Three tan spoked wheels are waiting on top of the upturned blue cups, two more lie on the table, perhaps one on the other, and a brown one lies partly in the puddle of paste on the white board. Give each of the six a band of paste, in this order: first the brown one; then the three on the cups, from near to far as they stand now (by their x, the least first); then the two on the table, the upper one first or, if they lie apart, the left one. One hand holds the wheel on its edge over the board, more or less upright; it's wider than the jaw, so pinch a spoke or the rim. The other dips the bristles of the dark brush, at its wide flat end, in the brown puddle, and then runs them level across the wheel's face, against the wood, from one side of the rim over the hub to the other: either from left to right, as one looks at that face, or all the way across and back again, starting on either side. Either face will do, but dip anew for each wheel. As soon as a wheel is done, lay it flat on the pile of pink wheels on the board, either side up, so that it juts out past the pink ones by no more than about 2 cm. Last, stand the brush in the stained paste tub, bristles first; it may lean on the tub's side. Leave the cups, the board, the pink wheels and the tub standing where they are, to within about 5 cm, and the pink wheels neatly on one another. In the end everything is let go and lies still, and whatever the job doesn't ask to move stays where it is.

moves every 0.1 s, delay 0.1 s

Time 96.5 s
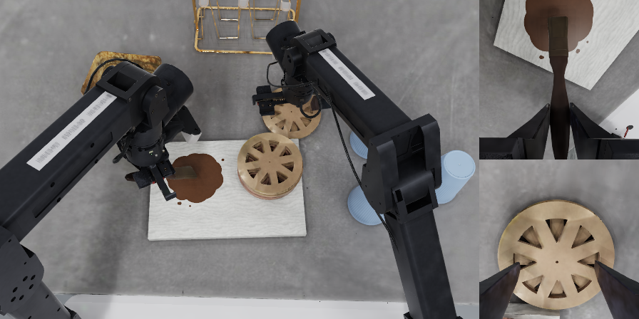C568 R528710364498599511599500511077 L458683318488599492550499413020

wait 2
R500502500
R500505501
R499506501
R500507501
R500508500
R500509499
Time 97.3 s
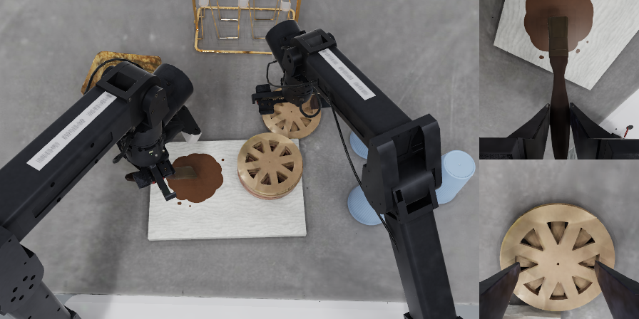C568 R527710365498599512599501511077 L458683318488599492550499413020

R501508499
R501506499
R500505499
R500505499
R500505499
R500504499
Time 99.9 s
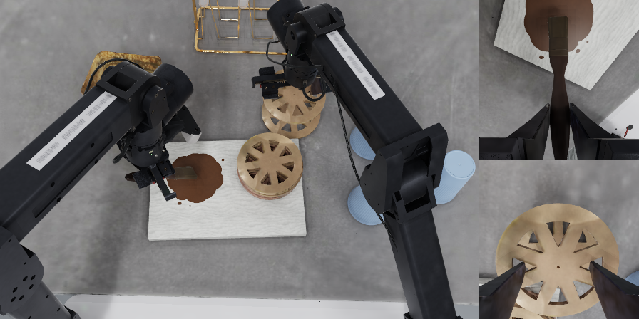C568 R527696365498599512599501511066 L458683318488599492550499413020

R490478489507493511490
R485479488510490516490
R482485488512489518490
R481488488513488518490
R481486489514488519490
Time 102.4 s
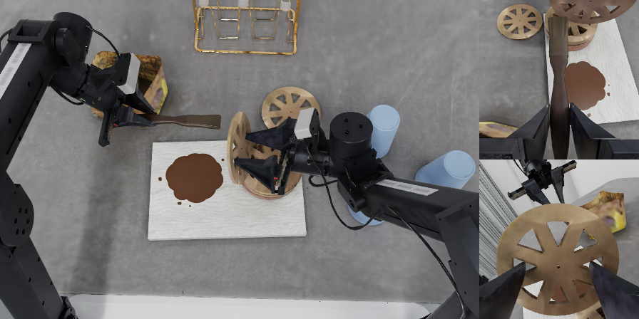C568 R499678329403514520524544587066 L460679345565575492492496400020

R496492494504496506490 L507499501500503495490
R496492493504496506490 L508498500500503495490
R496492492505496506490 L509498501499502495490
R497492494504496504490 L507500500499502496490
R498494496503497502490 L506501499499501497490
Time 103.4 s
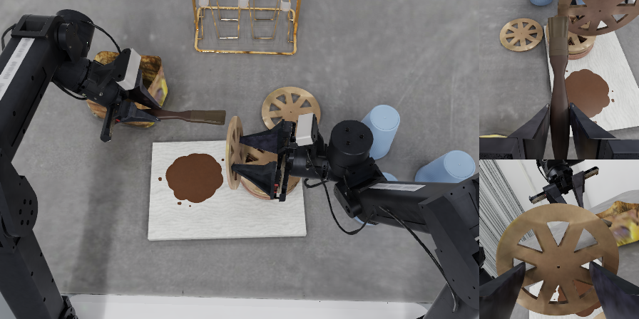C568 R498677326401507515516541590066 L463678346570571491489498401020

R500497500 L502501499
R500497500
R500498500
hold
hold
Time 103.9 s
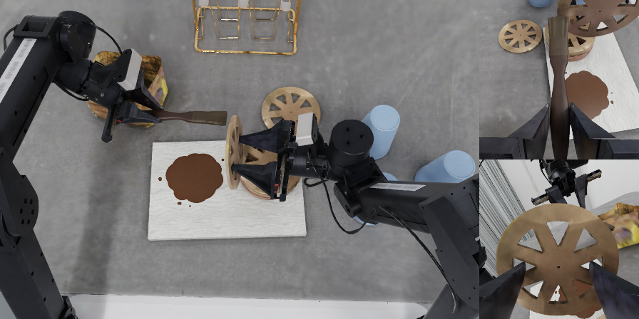C568 R497676326401506514515540590066 L463678345570571490489497401020

hold
L508497501500501503490
L517495501500501505490
L515496500500501505490
L507499501500499503490
L502500494
L501500488
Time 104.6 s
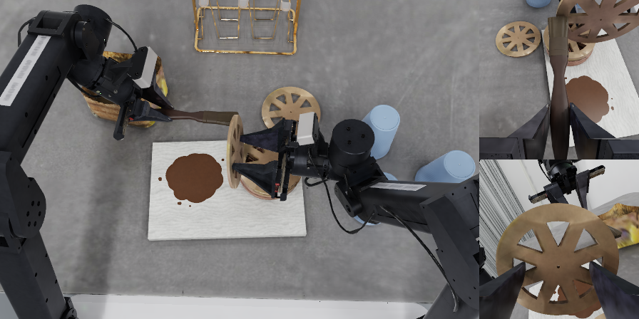C568 R498676327401506515516540590066 L468677345567574489488497401020

L500498477
L499497471
L500497468
L500497468
L500497468
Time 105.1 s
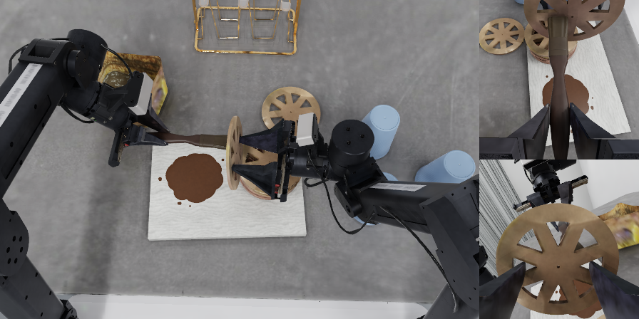C568 R498676326401506513514540590066 L466678331566574489489496401020

L500497468
L500497468
L500497467
L500497468
L500497468
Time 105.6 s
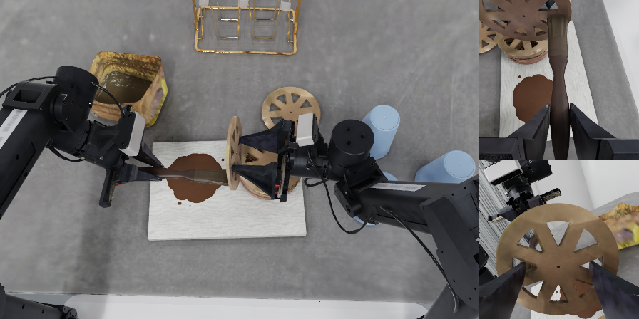C568 R498676326401506513515540590065 L464677315566575490488497401020

L499497473
L498497478
R501502500500499497490 L492498489
R502503499500498494490 L486498498501500501490
R504507499500497488490 L483500503500498504490
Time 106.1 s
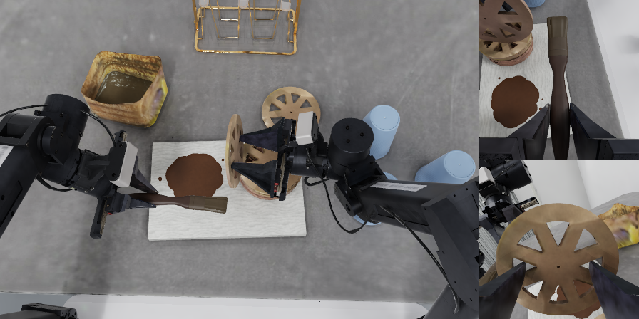C568 R498676327401509515517539590065 L462677306567574489488496401020

R507511500500496483490 L483501505499496508490
R509514500500496480490 L487502507499493512490
R510516499499496479490 L492503508499490514490
R510517499499496478490 L494503509499489515490
R510516499500496478490 L494502511499489516490
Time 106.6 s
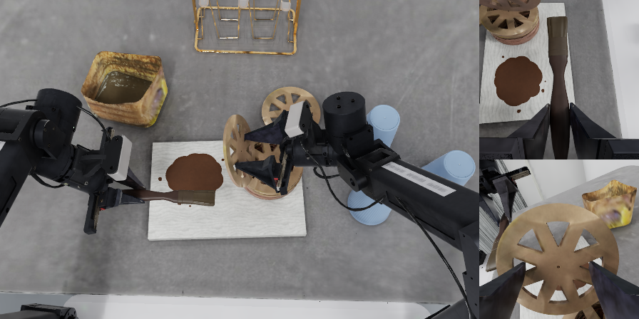C568 R501679329408537510523532592065 L458678309555583493499492400020

R511515499500496479490 L494501511499488516490
R511514499499495479490 L494502511499488516490
R510515498499495479490 L493502511499488516490
R510516497499496478490 L493502511499488516490
R510515497499496479490 L493502511499488515490
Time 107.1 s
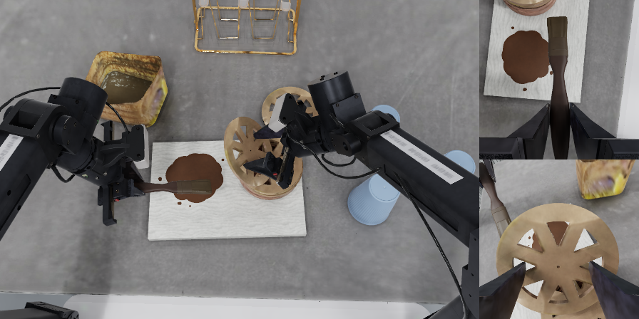C568 R505684330425566506527522594065 L456679313535594497516491402020

R511514498498496479490 L493502510499488515490
R511513499498496479490 L493502510499488516490
R511513498499496479490 L493501510499488516490
R511513498499496479490 L493501510499489516490
R511513498498496479490 L493500510499489515490
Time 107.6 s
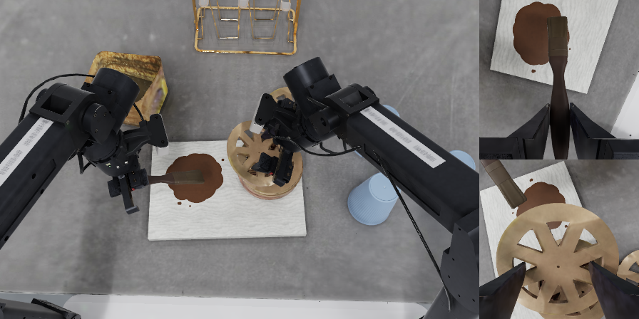C568 R509688332451587503527512596065 L455681316513599497533493406020

R511513499498497479490 L494500508500491512490
R511512498498497479490 L494499506501493510490
R511511498498497480490 L495498504501496506490
R512511498498497480490 L495498504502498503490
R510510497498498484490 L496498504502499502490
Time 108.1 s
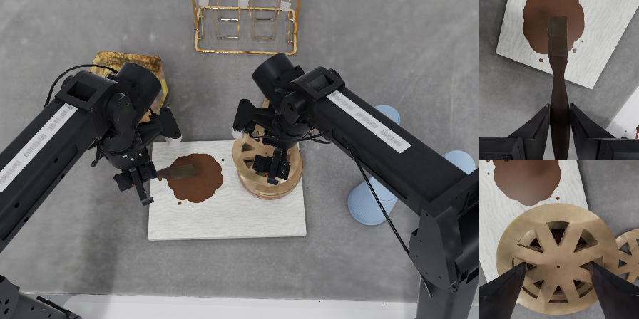C568 R513692333481598502523503597065 L455681318502600496541495409020

R508508496498499488490 L496498504502499502490
R504509496498499493490 L496498504502499502490
R502511496498500497490 L496498504502499502490
R500511496 L498498503
R500511496 L499499502
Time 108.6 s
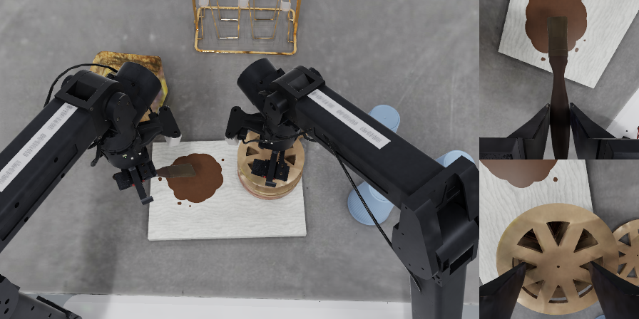C568 R514695333491600502522500598065 L454681318501600497542497409020

R500511496
R501511496
R501510496
R501509496
R501507496
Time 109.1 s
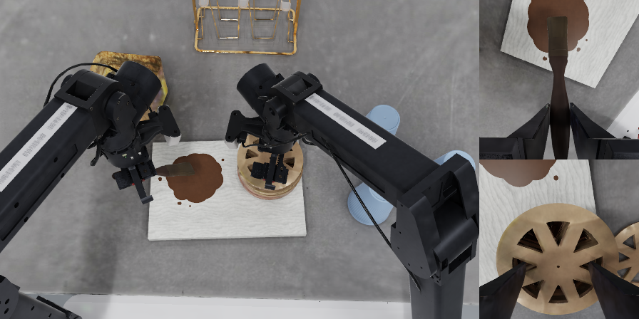C568 R514698333491600502521500598065 L454680318500600498542498409020

R501505496
R501505496497501499490
R502505496497501499490
R501503496
R500501497
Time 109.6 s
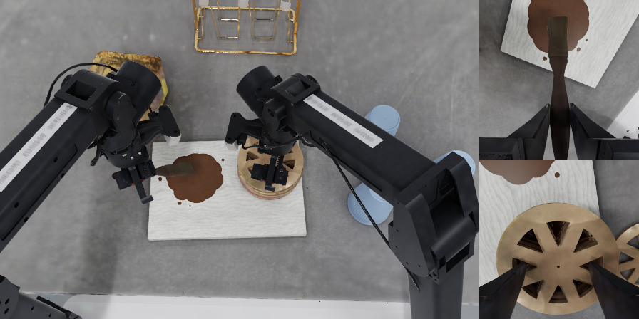C568 R514699333492600501522501598065 L454680318500600498542498409020

R500501498
hold
hold
hold
hold
R500500500500500500518
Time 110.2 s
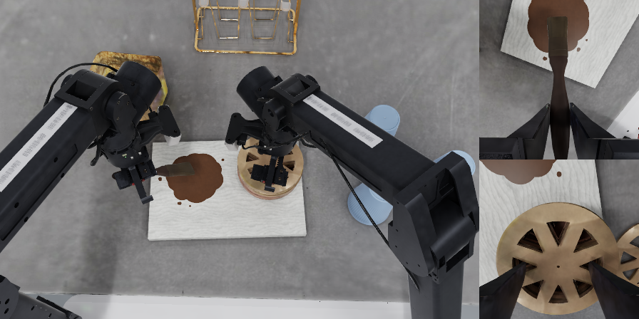C568 R514699332492600500522502597065 L454680319500600498542498409020

R500500500500500500518
R500500500500500500512
hold
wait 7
R500489500
R500479500
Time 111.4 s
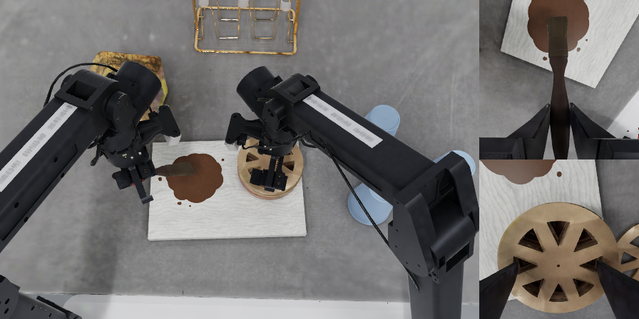C568 R514698332492600499522502597081 L454680319500600498542498409020

R501479505500502501500
R503485509500505501500
R507487519501511501500
R511489526501516500500
R513491531500520500500
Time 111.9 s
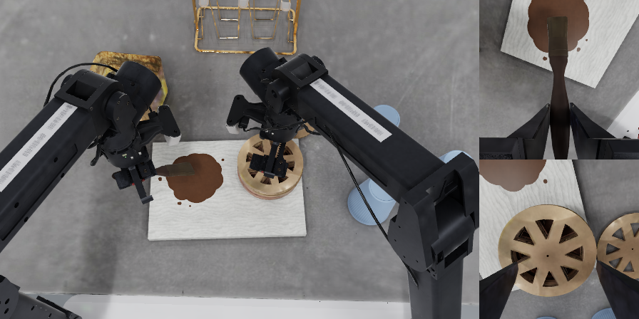C568 R516691338490600501533502594081 L454680319500600498542498409020

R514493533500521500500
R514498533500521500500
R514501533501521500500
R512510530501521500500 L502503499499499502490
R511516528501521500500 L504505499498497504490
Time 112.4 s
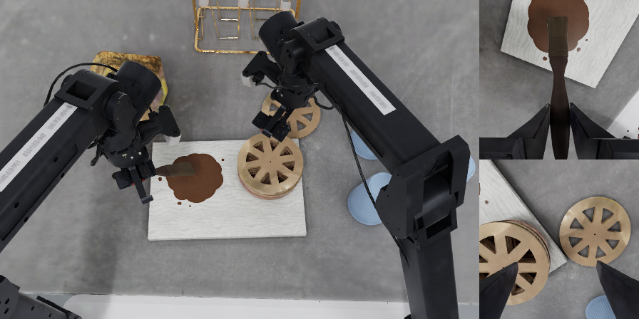C568 R522691353490599505562503578081 L454681319500600497543498410020

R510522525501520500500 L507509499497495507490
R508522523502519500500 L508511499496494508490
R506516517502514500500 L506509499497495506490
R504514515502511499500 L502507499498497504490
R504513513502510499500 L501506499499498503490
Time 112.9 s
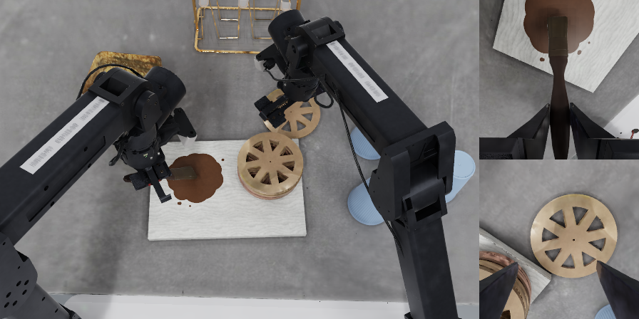C568 R525700360491599507580503560081 L457685318491599493549498413020

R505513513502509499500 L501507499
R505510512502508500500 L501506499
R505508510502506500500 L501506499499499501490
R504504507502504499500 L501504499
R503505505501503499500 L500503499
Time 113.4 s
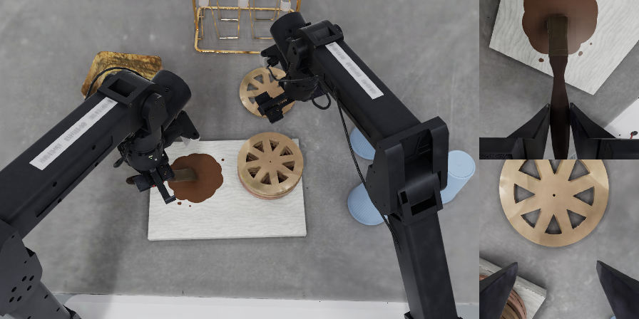C568 R526705363491599508586503551081 L457687318489599492550498414020

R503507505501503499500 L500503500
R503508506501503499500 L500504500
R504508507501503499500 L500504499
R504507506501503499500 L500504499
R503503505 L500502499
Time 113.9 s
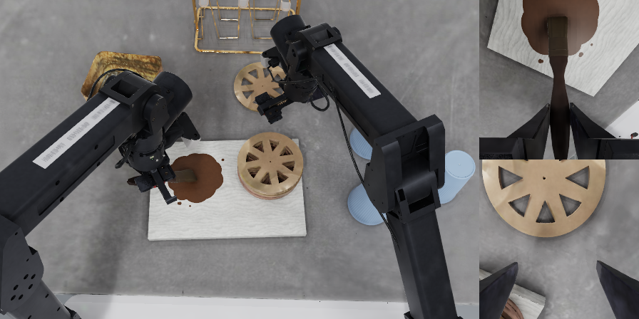C568 R527708364492599508588503548081 L457688318489599491551498414020

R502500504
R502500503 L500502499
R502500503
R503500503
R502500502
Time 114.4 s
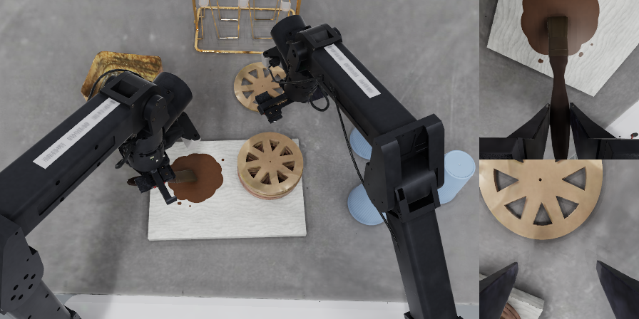C568 R527708365492599509588503547081 L457688318488599491551498414020

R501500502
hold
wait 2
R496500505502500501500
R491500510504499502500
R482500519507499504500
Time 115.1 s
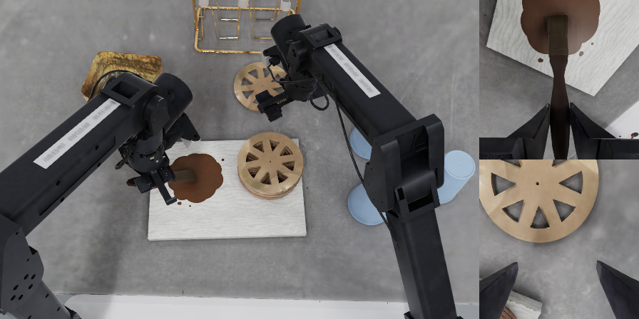C568 R526708367492599511588502547081 L457689318488599491551499414020

R477500524508499505500
R480500518506499504500
R484501514505500503500
R485500513505500503500
R486500513505500503500
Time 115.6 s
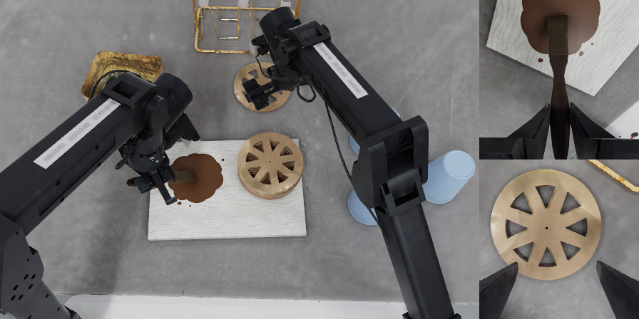C568 R519709376487597522588501547081 L457689318488599491551499414020

R488500510504499503500
R489500508503499502500
R492500506
R493500504502500501500
R493501503
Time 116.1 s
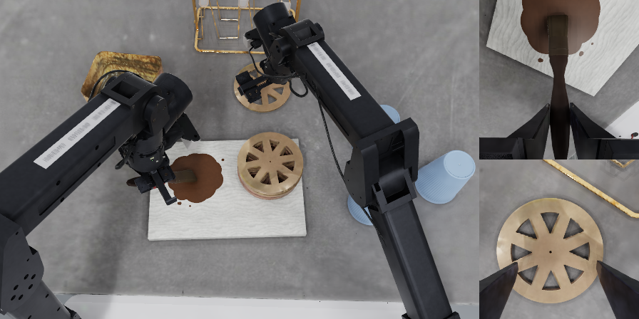C568 R516709380484595526588501548081 L457689318488599491551499414020

R492501505502499502500
R492501505
R493501504502499501500
R496502500
R497501499
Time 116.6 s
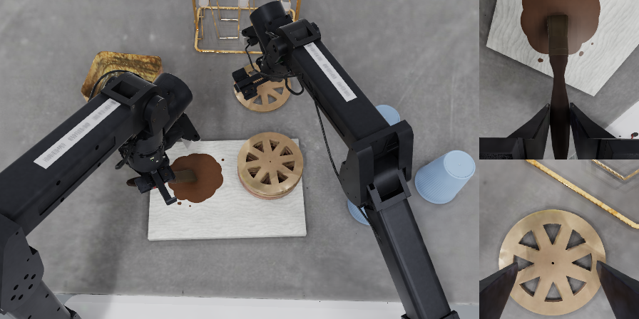C568 R514710382483595528588501548081 L457689318488599491551499414020

R497497501
R497497500
R497496500
R498497500
R499497501
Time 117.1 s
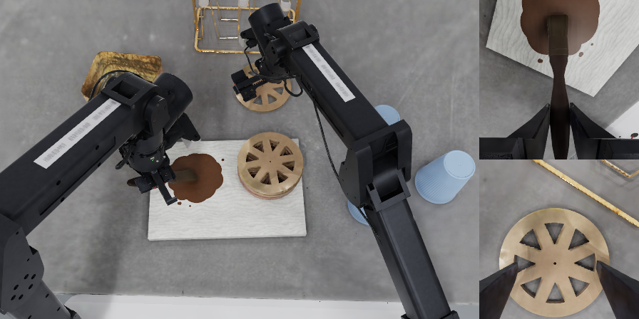C568 R513710382483594528588501548081 L457689318488599491551498414020

R499498501
hold
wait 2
R499503498 L499493500
R498504497 L499488500
R498504498 L498489500
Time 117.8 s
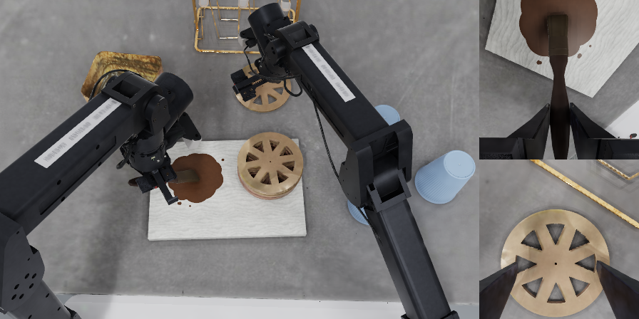C568 R513710382483594528587501549081 L458688318490599490551497414020

R499502500 L495489500
R500502500 L495488501
R500503500 L496488501
R500502500 L495490501
R500503500 L495492501
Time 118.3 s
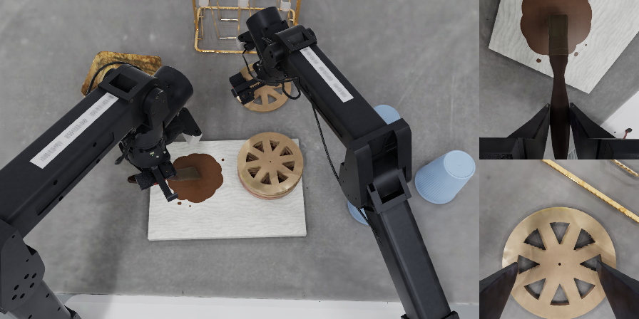C568 R512711381483594528587501549081 L458684318490599490550496414020

R501505500 L495494501
R501505500 L495495501
R500505501 L495496501
R500503501 L495496501
L496496501
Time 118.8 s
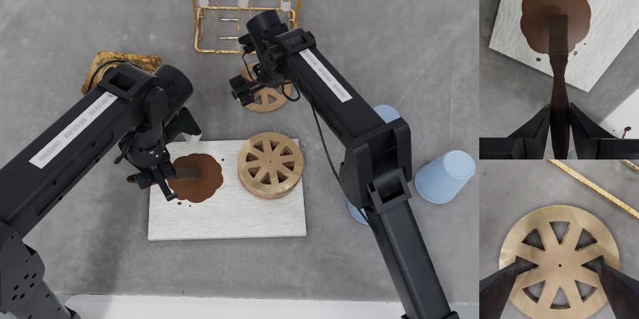C568 R512713381483594529587501549081 L458684318490599490550496414020

L496497502
L497498502
L498498501
hold
hold
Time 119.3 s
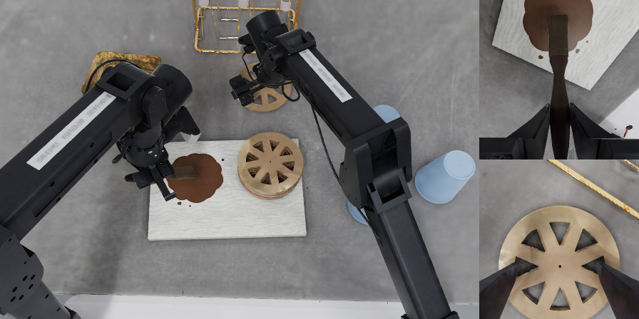C568 R512713381483594529587501549081 L457683318488599491550498414020

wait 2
R502500497499501500500
R505500493497500499500
R509500487495500497500
R512501482493500496500
R514501480492500495500
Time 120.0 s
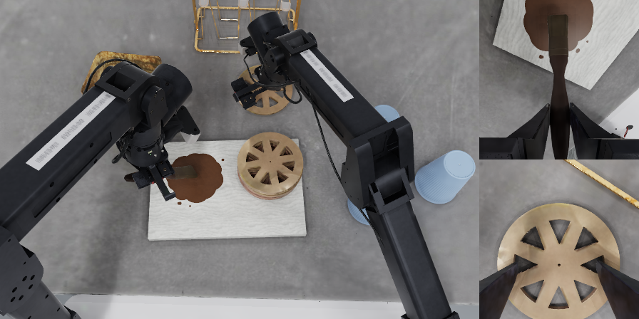C568 R514713378485596524588502548081 L457683318488599491550498414020

R513501480492500495500
R510501485494500496500
R509501487494500497500
R509501488495500497500
R509501488495500497500
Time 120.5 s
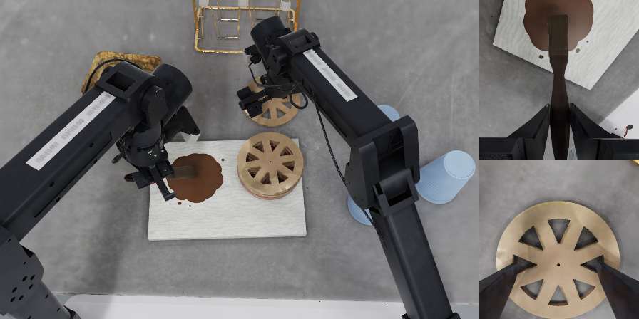C568 R518713371490598516588502548081 L457683318488599491550498414020

R508501490496500497500
R506500492496500498500
R506500492496500498500
R506500491496499498500
R505500493497499498500
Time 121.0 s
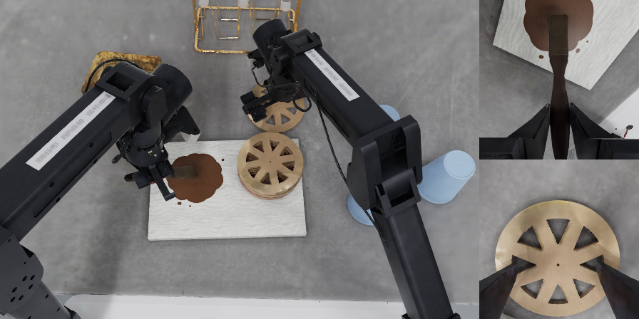C568 R520714369492599512588502548081 L457683318488599491550498414020

R504500495
R502500498
R502500499
hold
R502502499
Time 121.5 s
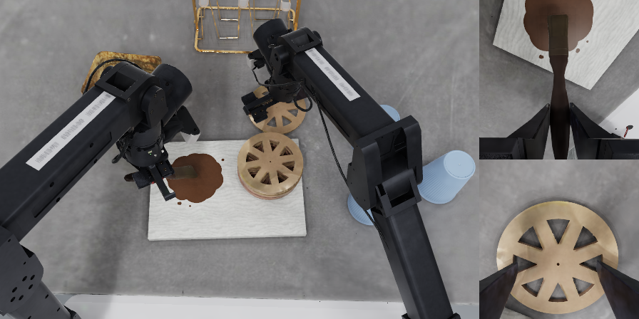C568 R520713368493599510588502548081 L457683318488599491550498414020

R502502499
R501502499
R501502499
hold
hold
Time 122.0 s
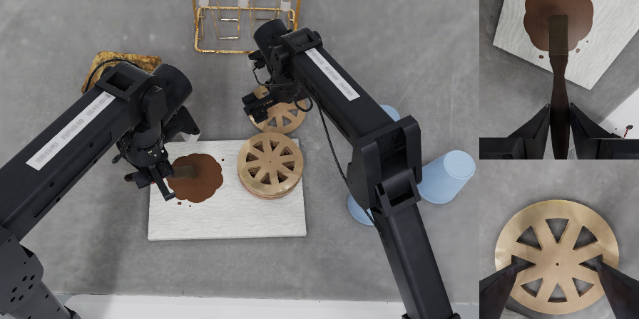C568 R520713368493599510588502548081 L457683318488599491550498414020

hold
R500500499500500500471
R500500499500500500471
R500500500500500500483
R500500500500500500487
R500500500500500500487
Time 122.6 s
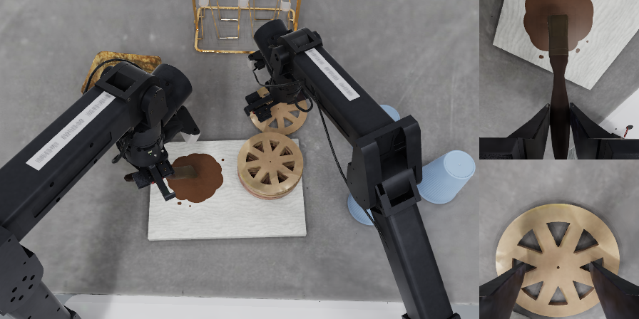C568 R520713367493599509587502548066 L457683318488599491550498414020

R500500500500500500487
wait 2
R500489500
R500479500
R500467501504500503490
R500463500507500504490
R499458502510501506490
R498467504509500505490
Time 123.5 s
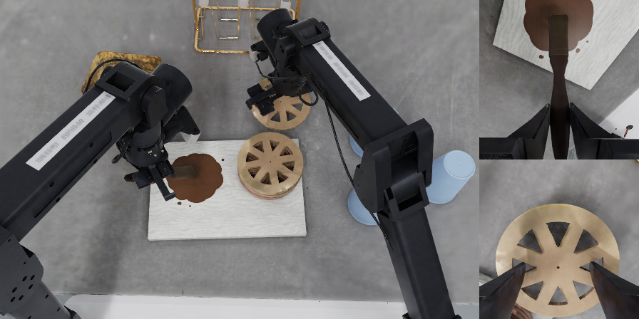C568 R521700367490598516587501548066 L457683318488599491550498414020

R496480501506499506490
R495488496503498507490
R492483491505496512490
R489477488507494517490
R486474486509492520490 L500500503501502497490
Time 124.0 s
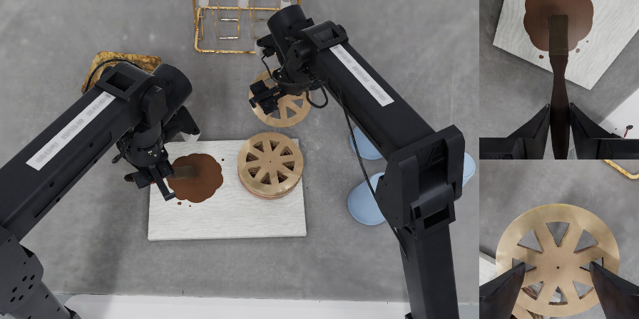C568 R519694363477595521585509552066 L457683318488599491550498414020

R484475486510491522490 L500500506502504495490
R484475485510491522490 L502499512503508489490
R484474485510491522490 L503499516503511484490
R484473485509491522490 L504498518504513481490
R484473484509491522490 L505498518504514481490
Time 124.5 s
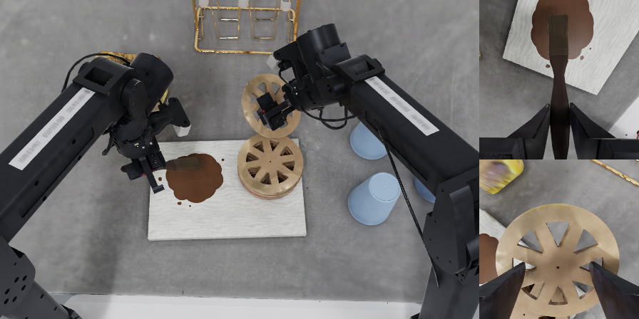C568 R514686353446580526572528563066 L457682324505600495541494409020

R484473483510491522490 L506497519504514481490
R484474482510491522490 L506497519504514480490
R484477481510491522490 L507497519505514480490
R484481480509491522490 L506497519505514480490
R484484478509491523490 L506497520505515480490
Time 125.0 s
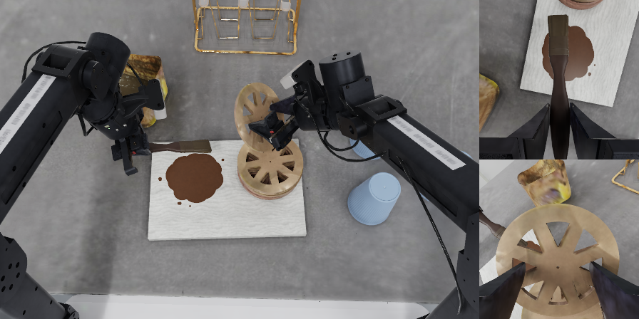C568 R508680343421555526552540575066 L457681333533594497521490403020

R484485477510491523490 L507497519505515479490
R484484477510492522490 L507496518505514480490
R485484479510492520490 L507495516505513481490
R489484485508494516490 L506496511503510486490
R491486488507495513490 L507497507502508488490
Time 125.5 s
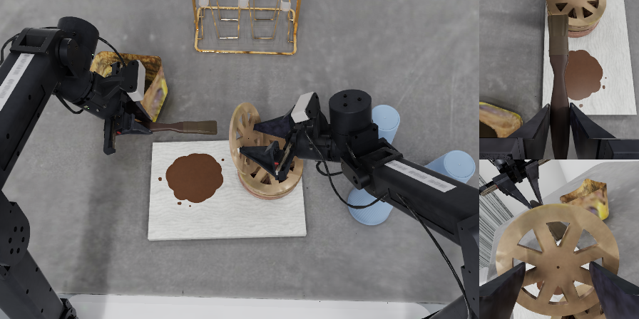C568 R502678333406527521532543585066 L458680342556583495501494400020

R492490488505495511490 L508497505501506490490
R492491488505495510490 L508498505501505490490
R493491489505496509490 L506498504501505492490
R495492491504497508490 L506498504500504493490
R497493494503497505490 L505498501500503494490
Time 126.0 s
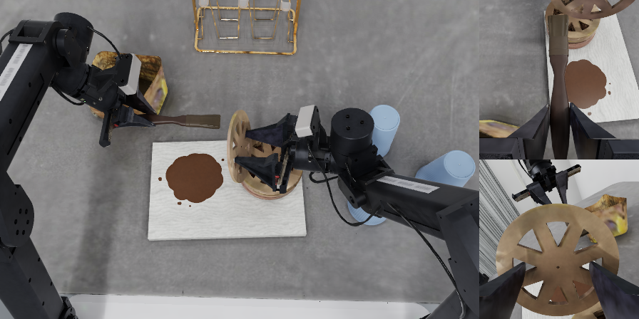C568 R499677329403513518522542588066 L460679344564577493493496400020

R497493494503497505490 L507498500500502495490
R496494492503497506490 L509498501500502495490
R496495491503497506490 L511498501499502495490
R496494494503498505490 L509499501499502495490
R498494497502498503490 L507499499499501496490
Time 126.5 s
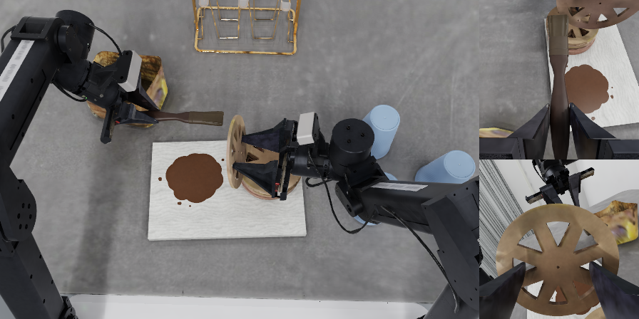C568 R498677327401507516517541590066 L462678345567574492491497400020

R499495498 L504500499499501497490
R499496498 L504500499
R499496498 L504500499
R499496499 L504500499
R500496499 L503500499
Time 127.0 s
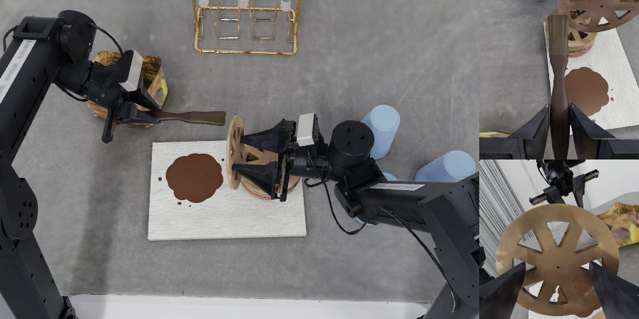C568 R498676327401506515516541590066 L463678345568573491490497401020

R500497499
R499498499
R500498500
hold
hold
